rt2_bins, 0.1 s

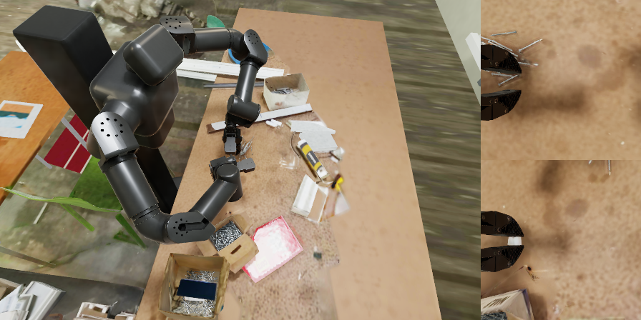R 269 -83 78, 0 0 -100, 58 -81 0, 13. L 236 157 47, 0 0 -100, -98 -21 0, 27. Camera 448 -538 1126, -13 52 -85, 97 24 0

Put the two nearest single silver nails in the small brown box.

0 128 128 128 128 128 128 255 128 126 126 128 128 128 190
